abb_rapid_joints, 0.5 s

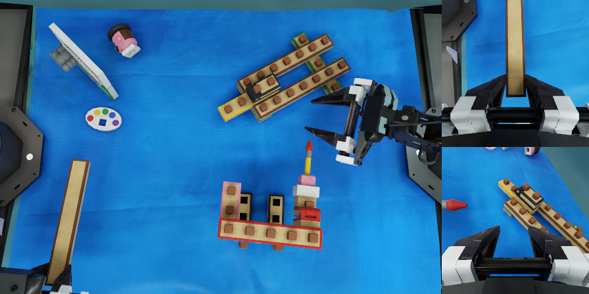R joints 0 -13 76 30 -38 -29, 63 -174 76, 30 83 -47, 95 -23 21, 47. L joints -62 14 17 -162 -93 30, -216 284 92, 62 -3 -78, -9 -100 -3, 31. Camera -163 15 770, 23 -1 -97, 0 -100 1
T_ROB_R: MoveAbsJ [0.2,-13.2,76.3,30.0,-38.2,-28.8], vmax, fine, tool0;
T_ROB_R: g_MoveTo 47.4;
T_ROB_L: MoveAbsJ [-61.8,13.6,16.5,-161.9,-93.5,30.1], vmax, fine, tool0;
T_ROB_L: g_MoveTo 30.7;

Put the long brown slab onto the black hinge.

T_ROB_R: MoveAbsJ [12.1,-9.1,76.1,53.1,-48.9,-47.9], vmax, fine, tool0;
T_ROB_R: g_MoveTo 47.8;
T_ROB_L: MoveAbsJ [-51.5,2.7,20.4,-159.8,-84.1,46.3], vmax, fine, tool0;
T_ROB_L: g_MoveTo 0.0;
